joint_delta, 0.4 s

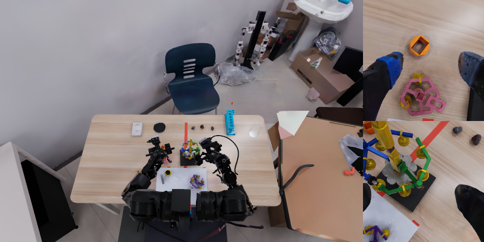R joints 8 23 -17 105 25 15 -52, 341 -73 189, 63 43 -65, 60 -80 5, 80. L joints -22 -26 38 73 -56 33 24, 395 154 93, 69 1 -72, 21 -96 18, 57. Camera -139 9 1249, 53 2 -85, 1 -100 -2

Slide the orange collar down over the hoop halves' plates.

R500500500500500500500501 L453575540434597610562499
